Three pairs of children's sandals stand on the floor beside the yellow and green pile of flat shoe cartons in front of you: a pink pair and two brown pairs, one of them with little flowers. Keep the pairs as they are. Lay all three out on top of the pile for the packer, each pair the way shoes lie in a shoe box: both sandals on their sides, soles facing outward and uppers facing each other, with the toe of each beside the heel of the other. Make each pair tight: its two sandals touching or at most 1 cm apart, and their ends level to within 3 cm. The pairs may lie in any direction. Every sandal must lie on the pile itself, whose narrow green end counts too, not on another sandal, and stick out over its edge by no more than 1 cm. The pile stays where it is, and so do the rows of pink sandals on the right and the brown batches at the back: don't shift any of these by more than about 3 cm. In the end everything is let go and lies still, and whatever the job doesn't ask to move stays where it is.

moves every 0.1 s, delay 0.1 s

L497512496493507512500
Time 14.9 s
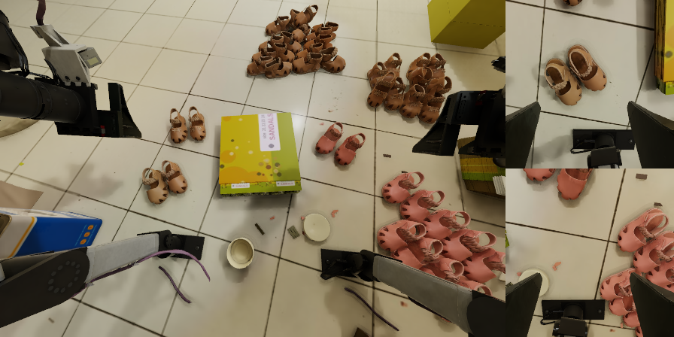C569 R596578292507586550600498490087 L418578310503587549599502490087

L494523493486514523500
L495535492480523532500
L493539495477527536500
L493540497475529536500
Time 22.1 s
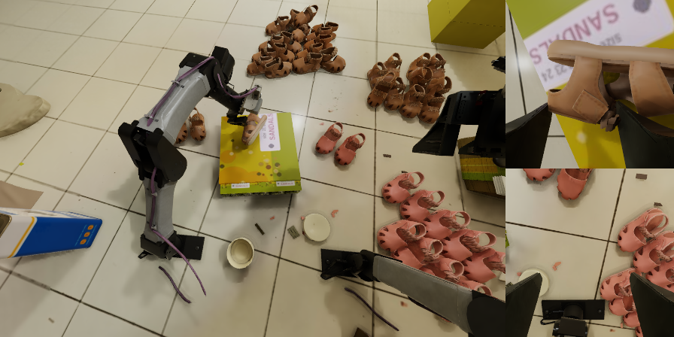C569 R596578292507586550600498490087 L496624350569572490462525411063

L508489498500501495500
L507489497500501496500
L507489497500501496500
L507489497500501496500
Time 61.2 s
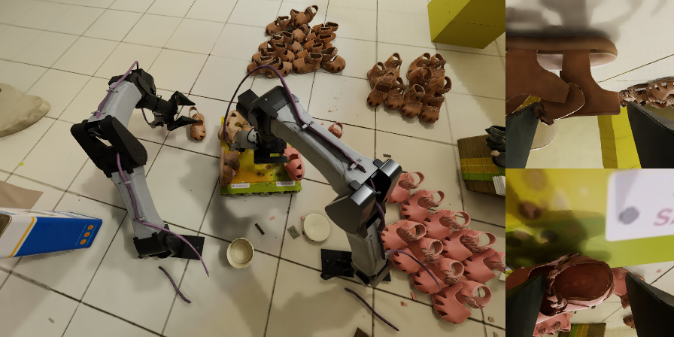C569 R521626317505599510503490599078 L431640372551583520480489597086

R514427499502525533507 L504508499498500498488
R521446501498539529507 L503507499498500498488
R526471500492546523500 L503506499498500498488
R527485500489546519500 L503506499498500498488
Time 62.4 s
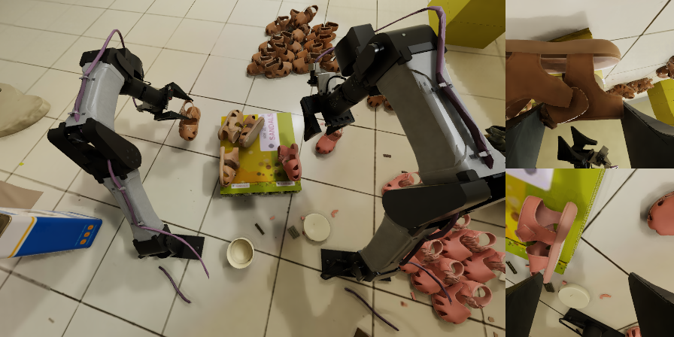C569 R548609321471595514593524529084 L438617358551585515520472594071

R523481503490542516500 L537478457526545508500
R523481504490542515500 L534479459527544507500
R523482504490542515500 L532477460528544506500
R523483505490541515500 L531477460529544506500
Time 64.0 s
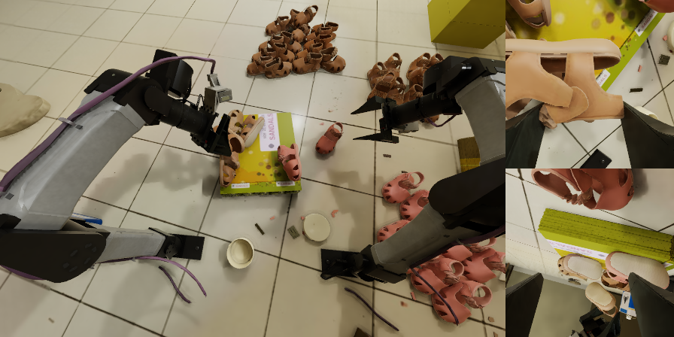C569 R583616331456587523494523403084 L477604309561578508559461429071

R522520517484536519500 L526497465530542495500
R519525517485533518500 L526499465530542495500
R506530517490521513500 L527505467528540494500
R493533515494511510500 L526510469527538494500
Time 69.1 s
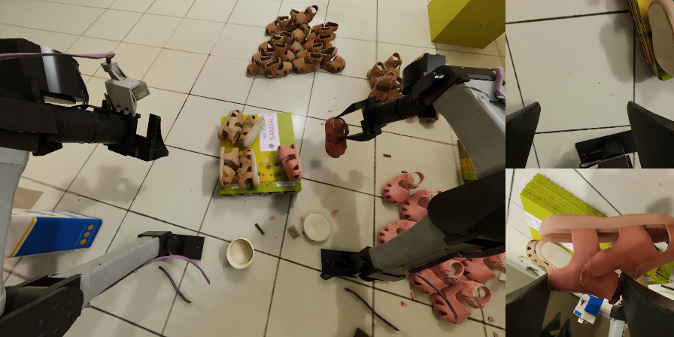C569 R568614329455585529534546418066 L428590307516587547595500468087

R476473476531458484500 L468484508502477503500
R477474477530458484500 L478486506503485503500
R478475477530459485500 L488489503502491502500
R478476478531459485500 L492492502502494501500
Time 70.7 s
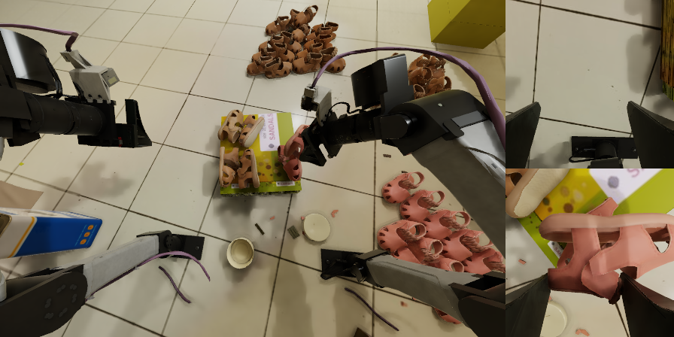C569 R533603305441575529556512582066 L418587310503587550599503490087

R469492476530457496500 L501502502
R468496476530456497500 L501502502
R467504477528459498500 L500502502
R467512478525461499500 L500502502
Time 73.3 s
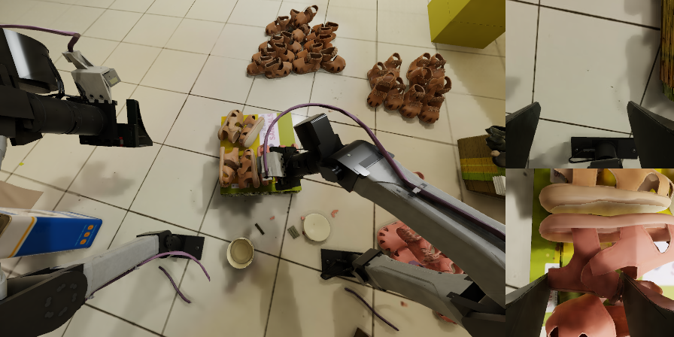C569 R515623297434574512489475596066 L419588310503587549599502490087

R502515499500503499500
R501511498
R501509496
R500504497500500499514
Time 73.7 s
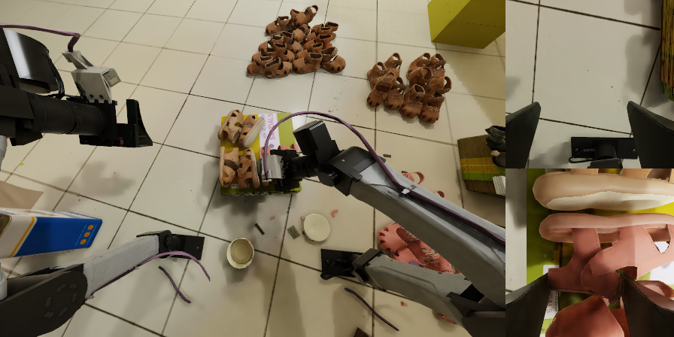C569 R515628297435574514492474596066 L419588310503587549599502490087

R499501498500499499507
R499493496502499501509
R500485494504500502500
R501484490503500502507
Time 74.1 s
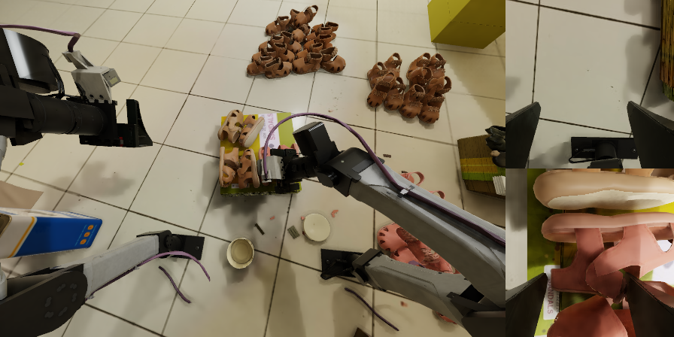C569 R516628297435575514492474596077 L419588310503587549599502490087

R503483489502499501505
R507470492502501501500
R511456496502503502500
R518437497503508503500
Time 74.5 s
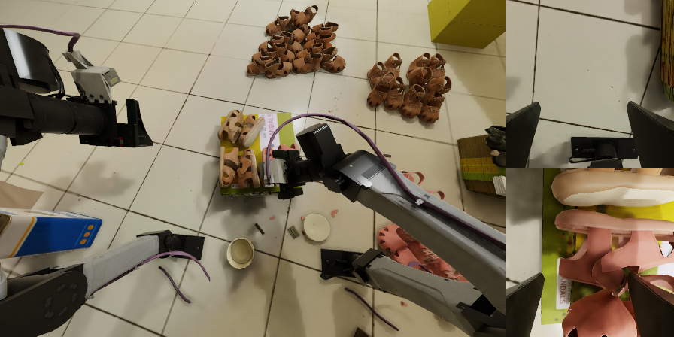C569 R518625293436576513492476597082 L419588310503587549599502490087

R525425495502513503500
R547432498496528501500
R562443504492540500500
R569458508491547499500
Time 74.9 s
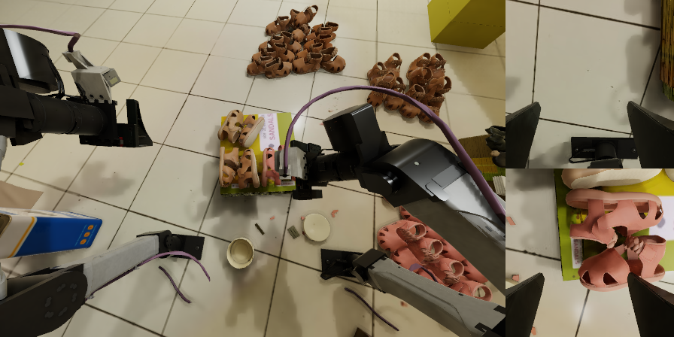C569 R528606289440577519508482598082 L419588310503587549599502490087

R568466509492549499500
R566470507493548500500
R566470506494549500500
R566471504496549500500
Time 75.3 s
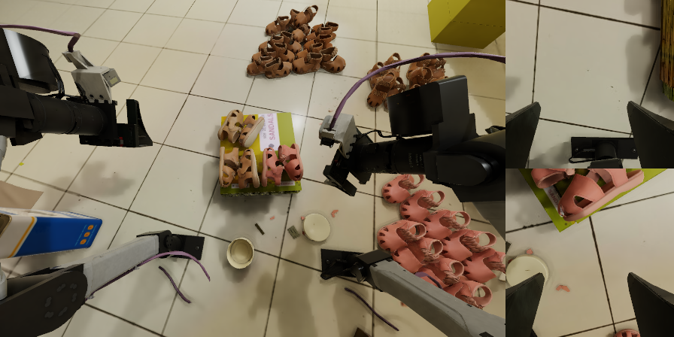C569 R551598290456583535554493584082 L419588310503587549599502490087

R565472503498548500500
R565478504497548499500
R565484506496548499500
R563484506497547500500
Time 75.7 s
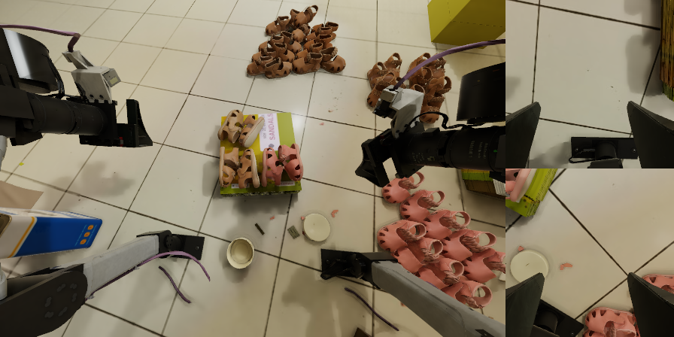C569 R572592291478585547588497547082 L419588310503587549599502490087

R562485503499545500500
R553483501501538499500
R545482499503532499500
R532485499503521499500
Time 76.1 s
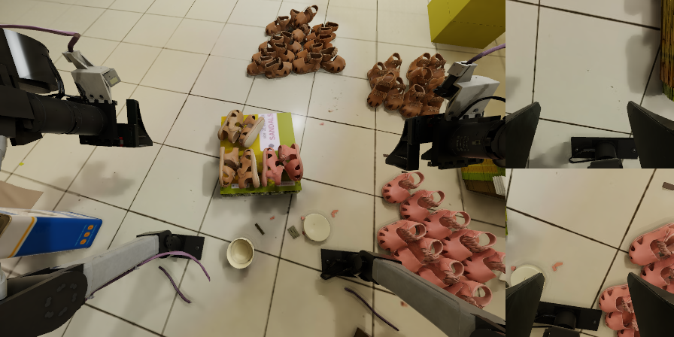C569 R590589292499587550600498504082 L419588310503587549599502490087

R524487498503514499500
R514490499502508498500
R508492499501505498500
R503499500500502499500
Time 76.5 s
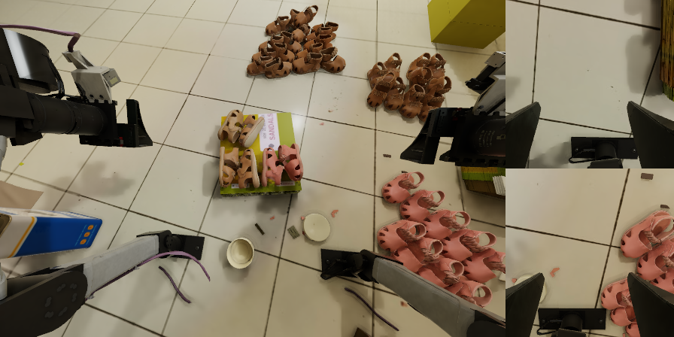C569 R596587292506586551600498491082 L419588310503587549599502490087

R499505501498499499500
R499504500
R500504500
R500503499
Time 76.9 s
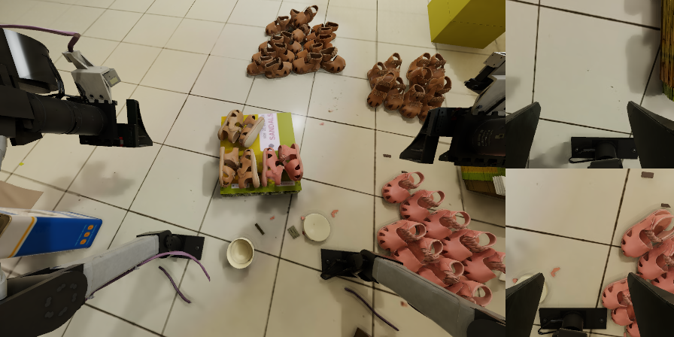C569 R596587292506586551600499490082 L419588310503587549599502490087

R500502499
R501502499
hold
hold
hold
R501501499
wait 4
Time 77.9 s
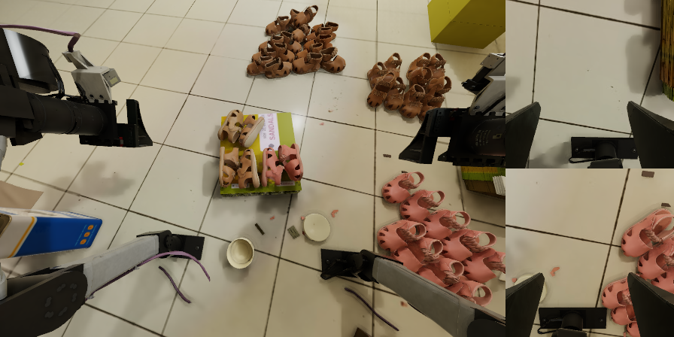C569 R596587292506586550600498490082 L419588310503587549599502490087

hold
hold
hold
hold
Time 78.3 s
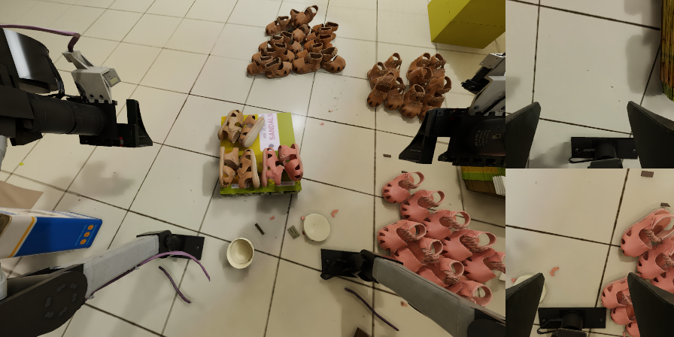C569 R596587292507586550600498490082 L419588310503587549599502490087

hold
hold
hold
hold
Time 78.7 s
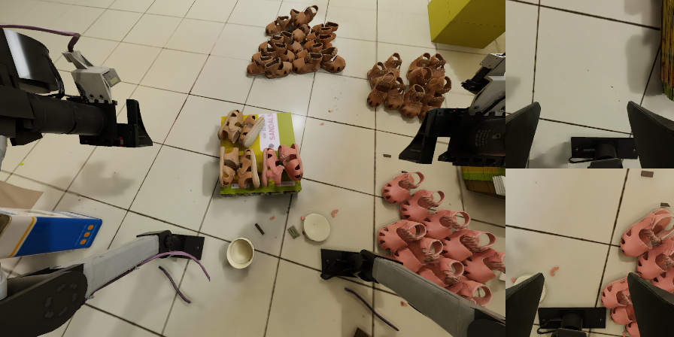C569 R596587292507586550600498490082 L419588310503587549599502490087

hold
hold
hold
hold
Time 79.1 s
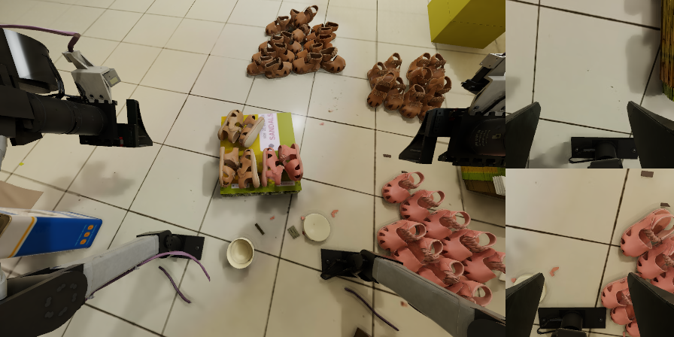C569 R596587292507586550600498490082 L419588310503587549599502490087

done
